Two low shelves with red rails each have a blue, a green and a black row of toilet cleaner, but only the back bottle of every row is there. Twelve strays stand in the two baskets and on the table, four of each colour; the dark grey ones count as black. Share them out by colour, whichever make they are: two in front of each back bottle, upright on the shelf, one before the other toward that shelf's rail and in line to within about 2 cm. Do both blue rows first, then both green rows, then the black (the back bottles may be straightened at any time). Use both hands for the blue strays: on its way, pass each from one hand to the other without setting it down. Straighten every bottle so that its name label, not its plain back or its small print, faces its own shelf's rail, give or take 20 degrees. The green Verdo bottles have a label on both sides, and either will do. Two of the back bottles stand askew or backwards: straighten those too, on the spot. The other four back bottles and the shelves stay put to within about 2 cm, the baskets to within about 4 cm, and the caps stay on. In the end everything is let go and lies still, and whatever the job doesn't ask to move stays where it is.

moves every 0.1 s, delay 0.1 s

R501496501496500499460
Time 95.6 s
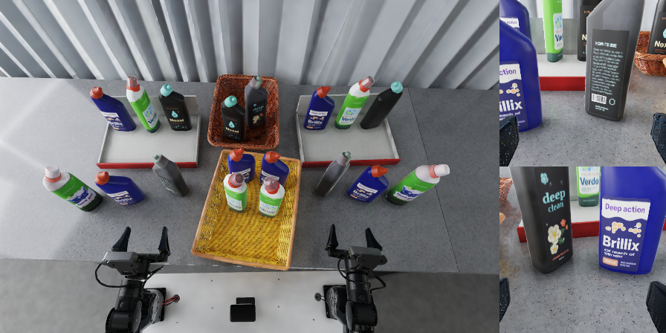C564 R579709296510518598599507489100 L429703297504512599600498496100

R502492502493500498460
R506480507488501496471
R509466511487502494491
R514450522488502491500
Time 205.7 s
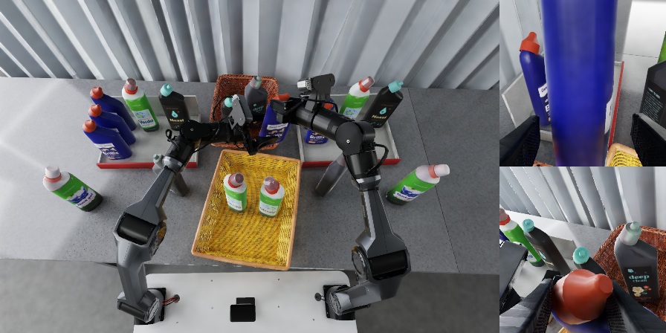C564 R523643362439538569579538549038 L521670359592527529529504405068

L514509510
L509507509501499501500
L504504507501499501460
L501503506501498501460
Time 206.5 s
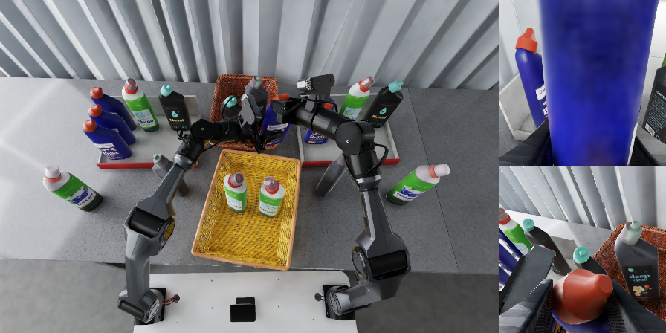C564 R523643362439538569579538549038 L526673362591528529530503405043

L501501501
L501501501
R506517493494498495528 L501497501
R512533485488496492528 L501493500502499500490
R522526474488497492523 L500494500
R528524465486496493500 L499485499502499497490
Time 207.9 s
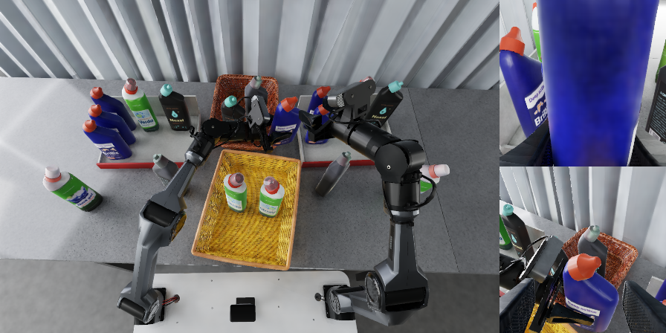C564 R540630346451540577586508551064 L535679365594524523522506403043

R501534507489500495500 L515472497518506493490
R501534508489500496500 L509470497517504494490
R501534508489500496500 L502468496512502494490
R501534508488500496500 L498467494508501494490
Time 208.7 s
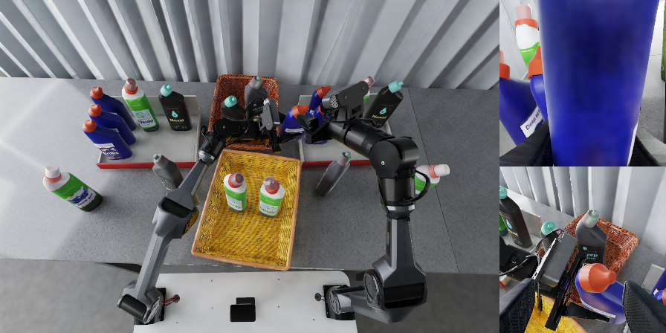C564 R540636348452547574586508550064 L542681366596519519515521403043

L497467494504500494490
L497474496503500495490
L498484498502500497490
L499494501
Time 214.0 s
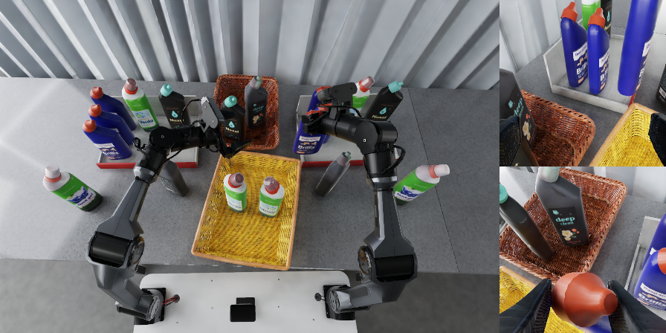C564 R551662361462566565592520533040 L495670358579539547550503413096

R533526516 L443551504480475512500
R523517516504497502490 L442550505481474511500
R516509516506497503490 L441549506482473511500
R511501513507498502490 L440548507483472510500
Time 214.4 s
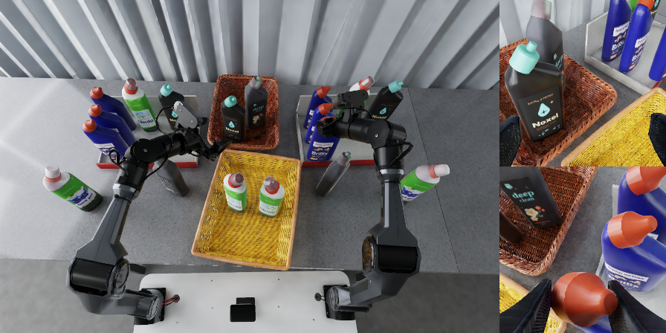C564 R560673365463569562592521531040 L480669356565547560569496428096

R507496510507498501490 L438547508484472509500
R503490504506498501490 L437546508485471508500
R500487500505498501490 L437545508487471508500
R498485497505498502490 L436544508488471507500
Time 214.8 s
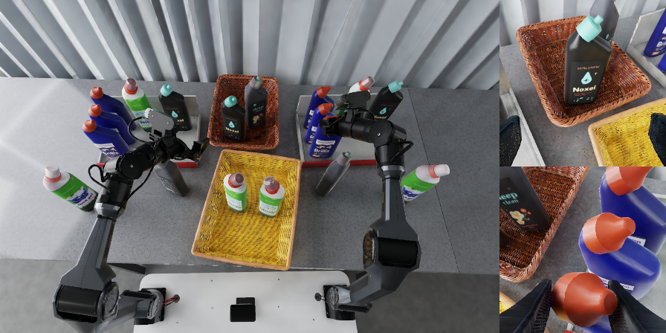C564 R564678369463568564592521532040 L463667353545553572588490453096

R497484496505498502490 L435543509489471507500
R497483496504498501490 L435542508490471507500
R497482496505498501490 L434541508491471508500
R497483496504498501490 L433541506492471509500
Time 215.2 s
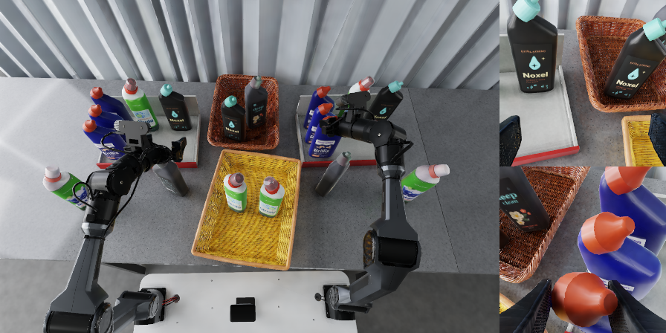C564 R564678370462567564592521532040 L446667349524555580597484482096

R497486496503498501490 L432541505492471510500
R498490497 L430544501491471512500
R499495497 L429547497489471514500
R499499498 L428549493487472516500
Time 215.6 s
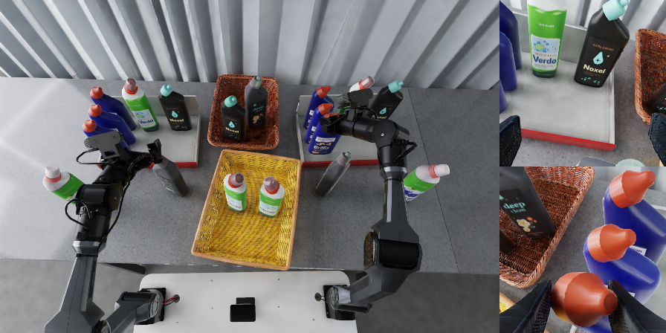C564 R563674369461564566592521534040 L426668342495556583596480519096

L428550490485473518500
L429550487485473520500
L430549486484473521500
L431547484484473522500
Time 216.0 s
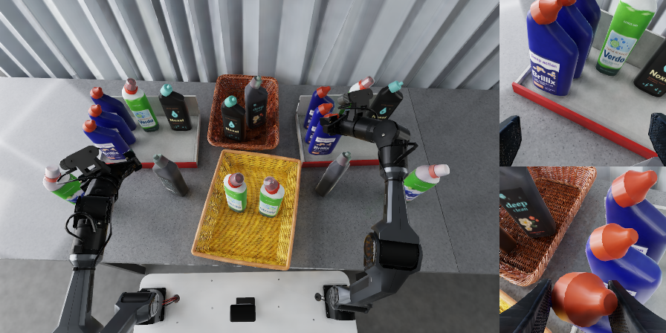C564 R563674369460564565591521535040 L408673333469559574586485548096

L431544483484474524500
L434537481486474523500
L436530479488474522500
L441525483490478520500
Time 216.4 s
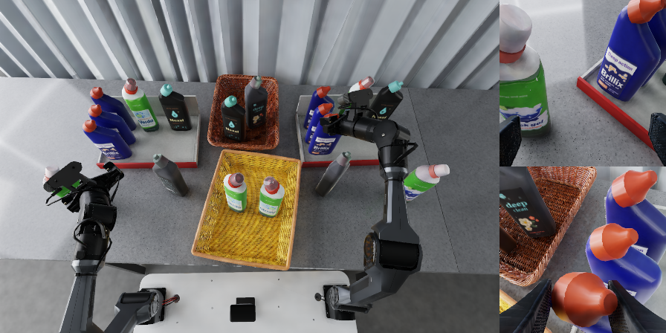C564 R563674369460564565591521535040 L393678323446558560569490572096

L445522488491481519500
L455519499492489517500
L464516507492495515500
L474515512489499515500
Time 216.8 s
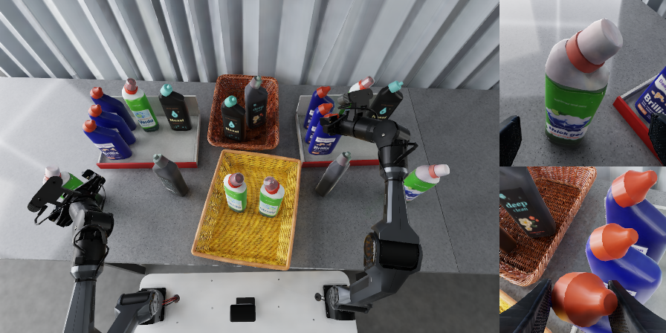C564 R563674369460564565591521535040 L383678317435554554554482582096

L479518514485501515500
L481521514483501516500
L481521514483502516500
L482521514483502516500
L482521514482502516500
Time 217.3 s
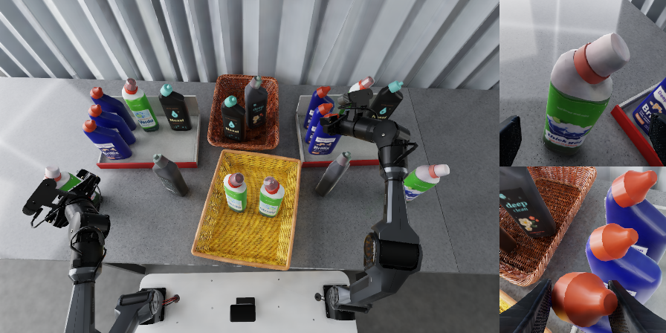C564 R563674369460564565591521535040 L382677317435552555554480582096

L483520513483501515500
L485517511485501514500
L487510508489501512500
L489503506492501510500
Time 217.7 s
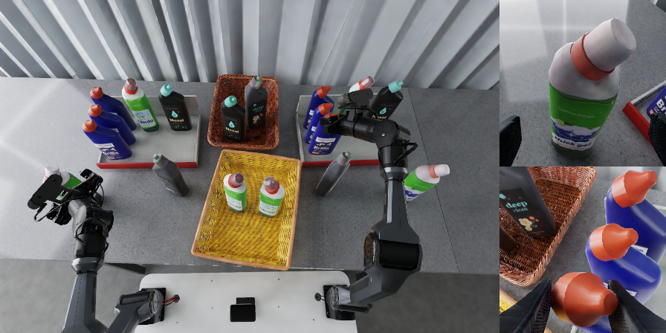C564 R563674369460564565591521535040 L380682319433554550555491583096

L492498504495501508500
L494495502498501507500
L496494500499501505500
L498495499
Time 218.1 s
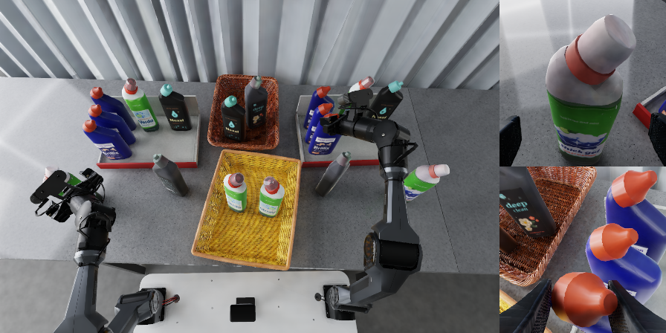C564 R563674369460564565591521534040 L378682321429551549557499582096

L499498499
hold
hold
R500508500499498500490
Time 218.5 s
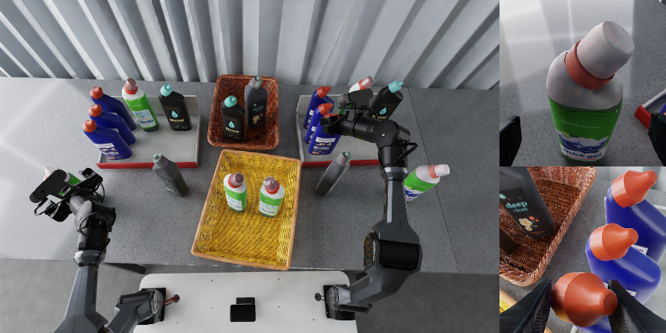C564 R563674369460564565591521535040 L378682321429551549557500582096

R500516500497496500490
R501519501498497500490
R502521501
R501519501
R501514502
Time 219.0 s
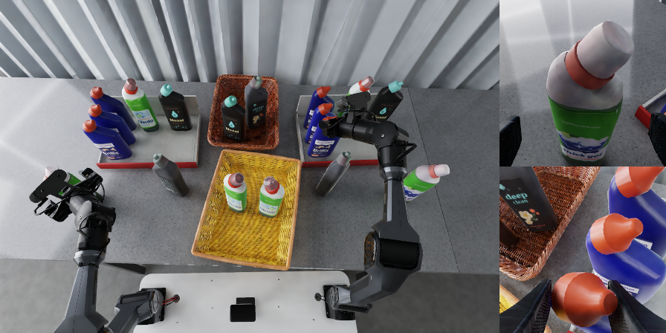C564 R563678368458565563590522537040 L378682321429551549557500582096

R501510502
R501508501
R501514499498499499490
R501520497495498499490
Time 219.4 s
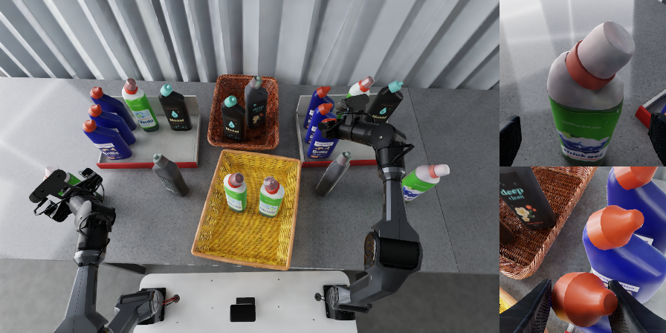C564 R563681369459566563590522537040 L378682321429551549557500582096

R501524495493498498526 L494505506
R502526494492498498526 L487509511501499500500
R503520492493498498522 L480514516
R504516488493498499500 L477518519
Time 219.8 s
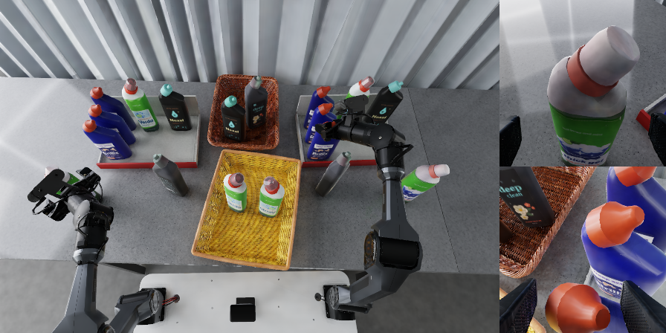C564 R563681369459566563590521537062 L375683322429551549556500583096

R506507485494498499500 L480517517
R508500482495499500500 L484514515
R508496480496499500500 L489509510
R508494480496499501500 L493506507
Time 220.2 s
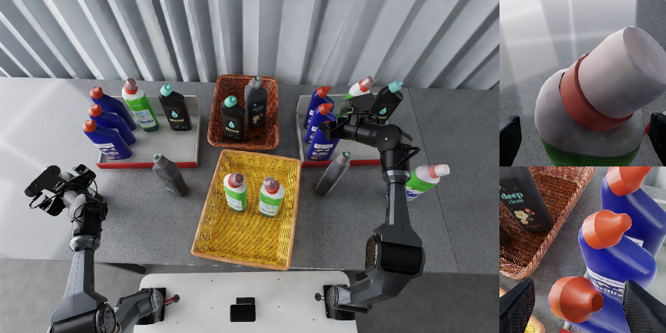C564 R566674366460563567591519536064 L368689327429551548557501582096

R505504485494499501500 L496503504500499500460
R502515490492498501500 L498501502500499499460
R499524493491498501500 L499499501501499499460
R499527494490498501500 L499498500501499499460
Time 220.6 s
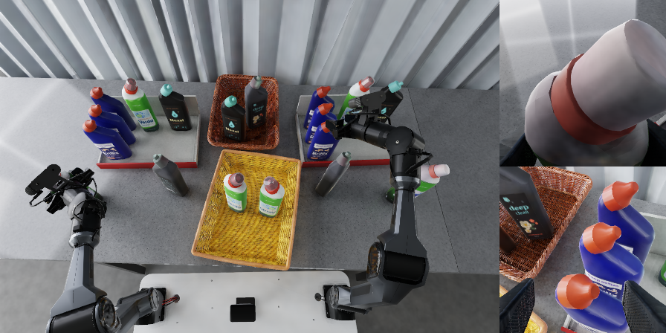C564 R568668364461560569591518537064 L368690328429551548557502582066

R499527495490498501500 L499498500501498499460
R499527495490498501500 L499498500501498499460
R499525496492498500500 L499483501503499501490
R500520498494499500500 L499468501504500503490
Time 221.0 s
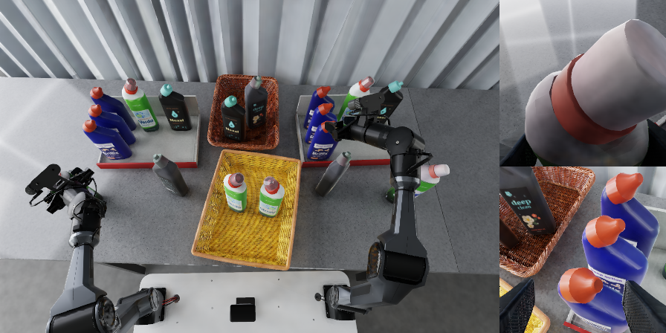C564 R567671363459563566591520537064 L367690328429551548557502582066

R501514500496500500500 L500465500503500501490
R501507500 L500464499502500501490
R501503500 L500470499
L501476499503500502490
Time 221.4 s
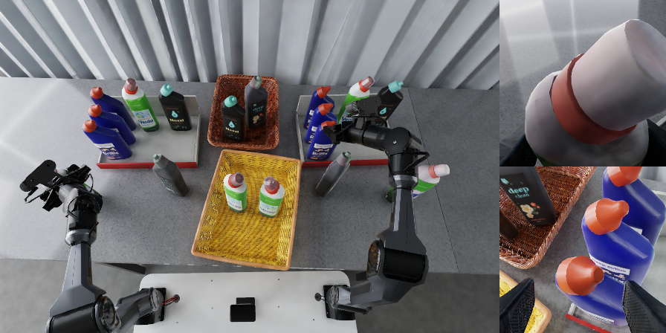C564 R567674362459565564591522537064 L367686328429554546556502583066

L501479500504501503490
L501479501505501503490
L501479503505502503490
L502479503505502503490
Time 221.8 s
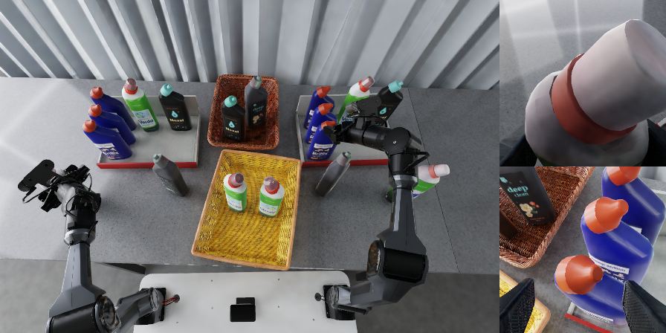C564 R567674362459565564591521536064 L367686327429554545555503584066

L502481503505502503490
L502486502504502502490
L501491502502501502490
L501495502
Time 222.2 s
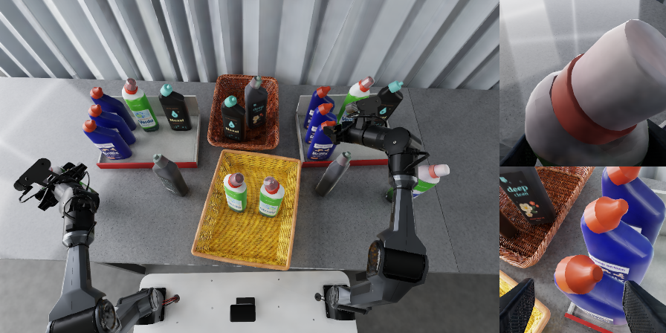C564 R567675362459565564591521536064 L367682328428552547555500584066

L501498502
hold
hold
hold
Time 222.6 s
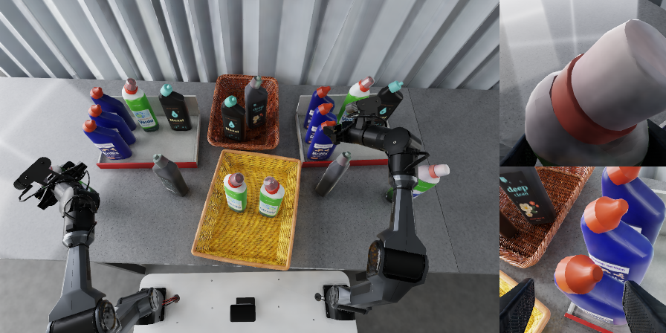C564 R567675362459565564591521536064 L367681328428551547556501583066

hold
hold
R503493493500500500528 L508496506500503499490
R507485485500500500528 L516492512500505499490
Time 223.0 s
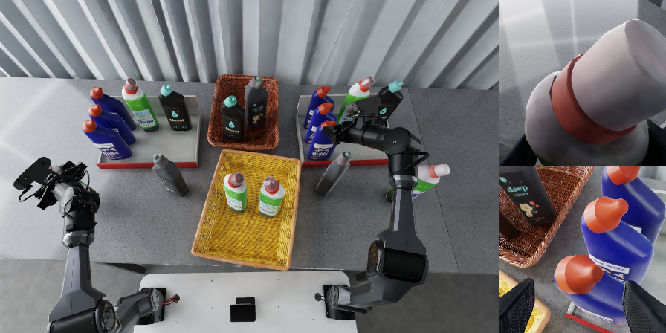C564 R568675362459565563591522536077 L368681328428551548556501583066

R501482477500502500515 L531487523500510498490
R493478472500504500500 L542486531500513497490
R478473468503507501500 L553486537500515495490
R465472466504509502500 L559487542500517493490
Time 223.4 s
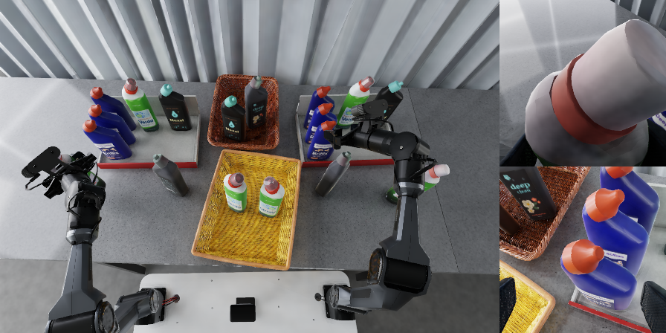C564 R567669354462566564592522532091 L380674337436550558567499574066

R457475463505510503500 L562486544501518491490
R455477463505511504500 L562486545501518490490
R458484463504510506500 L558486545503518490490
R460488464503508507500 L554487545504517490490
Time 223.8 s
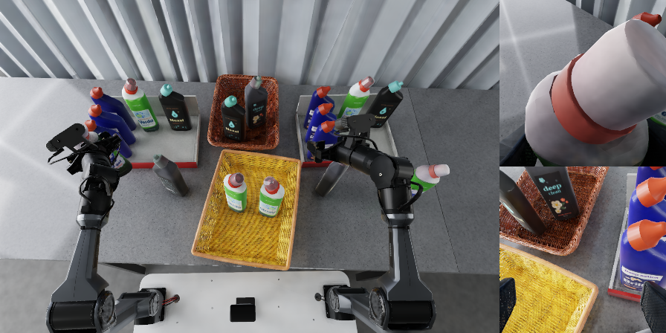C564 R552664342465564568594525525091 L397669350450554568578493562066

R462492466503506506500 L543491544505515492490
R463494468503505505500 L535494544505514495490
R464497469504504504500 L524499540505512498490
R465498471505502503500 L518502538505510500490
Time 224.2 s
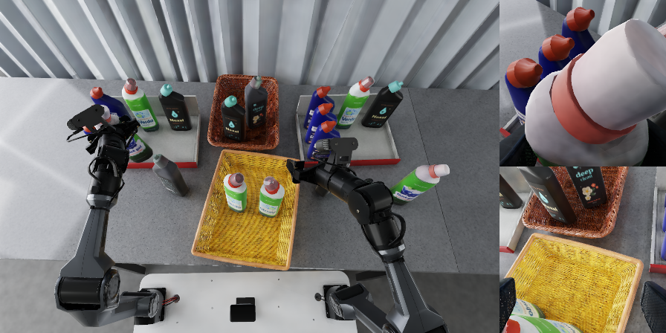C564 R538663326463563568592533519091 L408669363463556574585488552066

R468503473507501498500 L512503530504508500490
R470508476508500494500 L508503524503507501490
R476514484510501487500 L506496515504505500490
R481519490512503482500 L505489509506504498490
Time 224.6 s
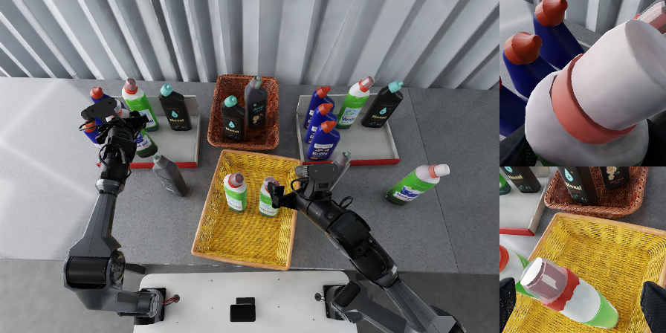C564 R526666313463563568592532520091 L410676371465558574588493547066

R490522502515507478500 L505484505507503497490
R495523512519511476500 L505481504508503497490
R496522519520513479500 L504481503507503497490
R497518521520514482500 L504482503507503497490
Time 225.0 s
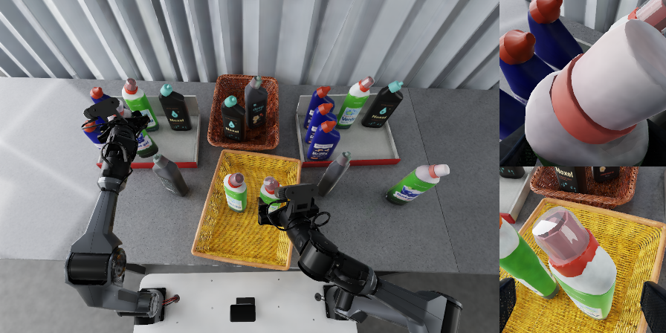C564 R521675308478563575598514517091 L411677373466558574589494546066

R497514523518512487500 L504484502506502497490
R497511523516510490500 L503488501505501497490
R498510519513507493500 L502491499503500498490
R498509515510503495500 L501494499
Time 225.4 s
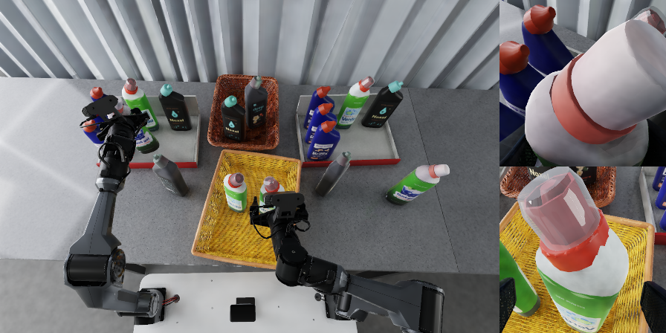C564 R520685312493557582600506504091 L412673374469555577590490543066

R499502513509501494500 L500498500
R499496512509500493500
R501491513510500492500
R502490513510500492500
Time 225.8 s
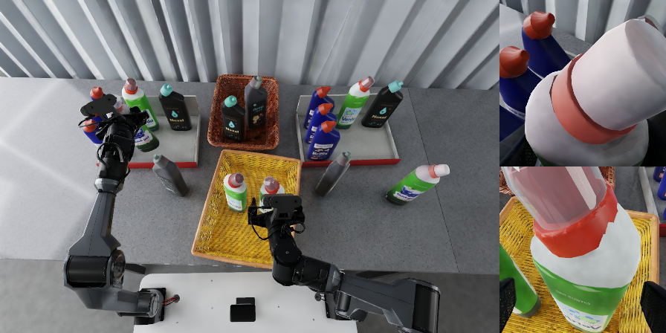C564 R519688312493558581600508503091 L412672374469554578589489543066

R503490513510500492500
R503490513510499491500
R503490511510499492500
R502490509508499494500
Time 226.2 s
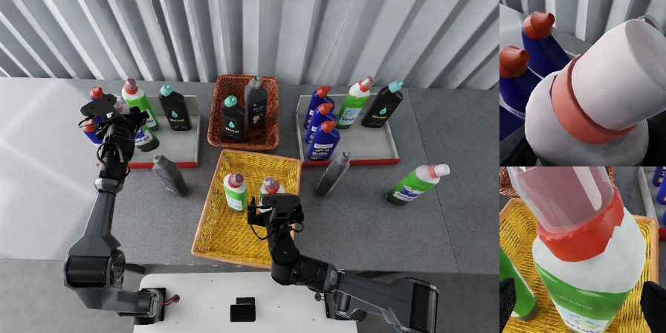C564 R519688313494555583600505504091 L412672374469554578589489543066

R502490507506500496500
R502492505505500498500
R502494503503500499500
R502496501
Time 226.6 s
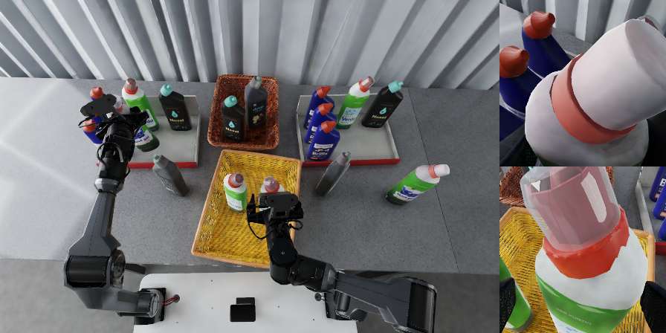C564 R519686315495552585600502505091 L412672374469554578589489543066

R502499500
R502499500
hold
hold
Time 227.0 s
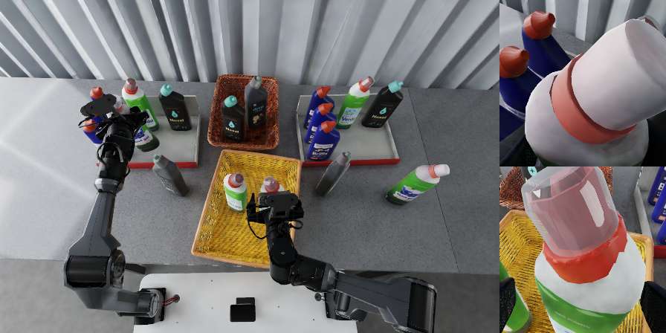C564 R519686315495551586600501505091 L412672373469555578589489544066

L500500509501504503490
L501500518502508506490
L501501528503512509490
L502503535504515510490
L504504532505514508490
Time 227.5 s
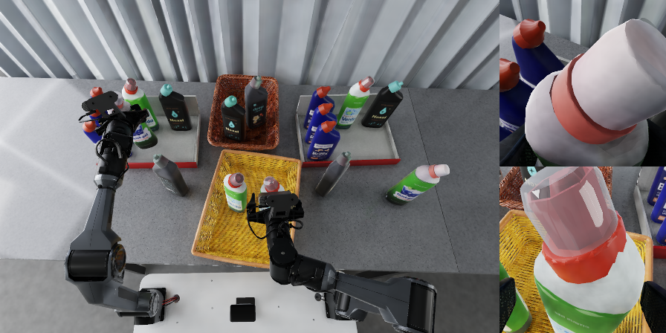C564 R519686315495551586600501505091 L411674379472553580593493537066

L504504528505512506490
L504506518504508503490
L504508512504504501490
L504507506504503500490
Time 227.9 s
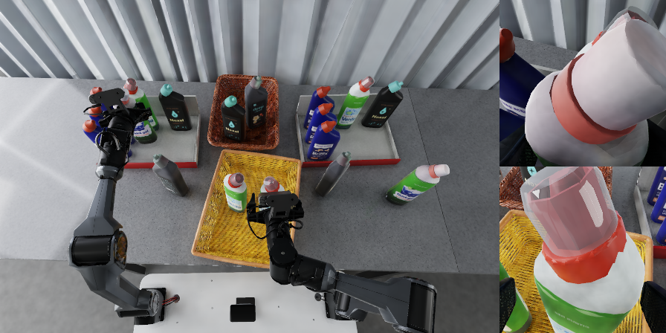C564 R519686315495551586600501505091 L411680387478551583596499527066

L504509503503502499490
L504508501502502500490
L503505501
L503502501503502500490
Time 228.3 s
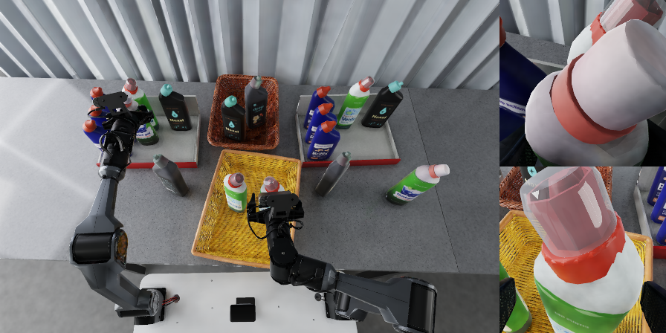C564 R519686315495551586600501505091 L411684387478552583596499527066

L504499501504502500490
L502507500501501499490
L501515498497500499490
L500521496494499499526
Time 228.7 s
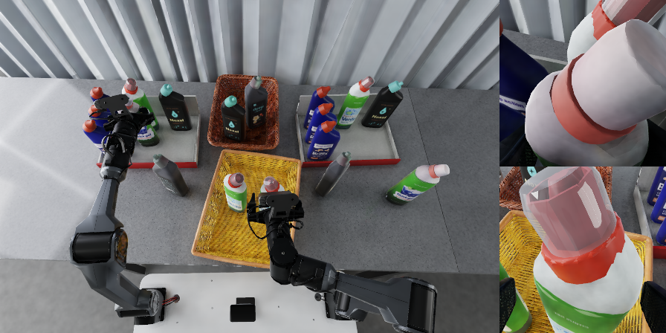C564 R519686315495551586600501505091 L411686387478552583596499526066

L499529495492498498526
R499503493497495501506 L502521488493499499522
R498505486493490501506 L505513481493499500505
R501505477489484503500 L508505475494500500500
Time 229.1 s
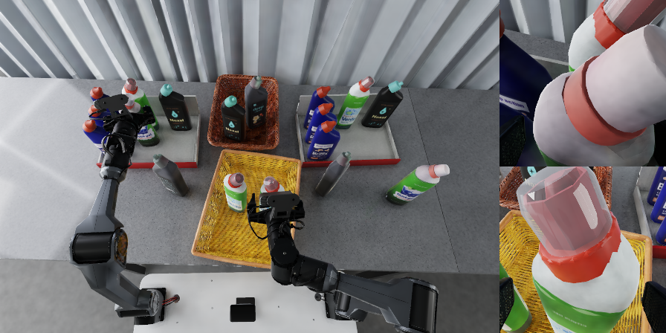C564 R520685314494552585600502506095 L411685387478551583596498527090

R504506472486481504500 L511501472496501501500
R513504473486482504500 L512501475497501501500
R521503475486484504500 L511503479497501501500
R534501484488491503500 L508513487495501501500
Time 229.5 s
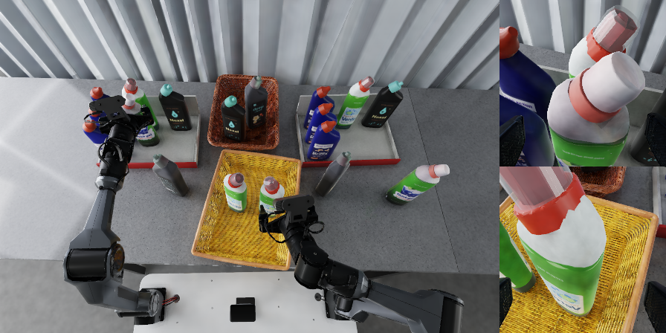C564 R528685306480564574598507520097 L414674379478546586597498526091

R542499490490497503500 L505522492493501500500
R546497499493503503500 L503529495491500500500
R548495505495508503500 L502532496491500500500
R545493510497510503500 L502532496491500499500
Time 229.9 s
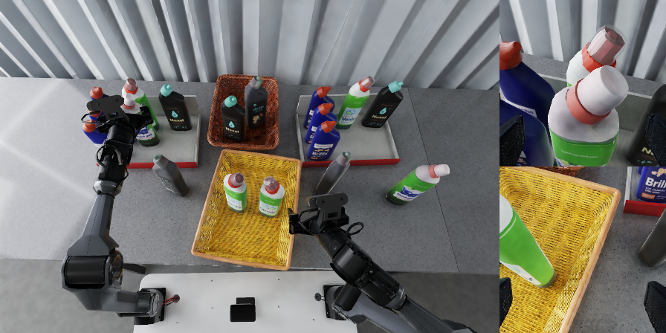C564 R546684304483570569598509515097 L414672378478544587597498525091

R543489514500511503500 L503532496491500499500
R541486518503512503500 L502527497492500500500
R541484521505512503500 L502519499494500500500
R543483523506512503500 L501512500497500500500
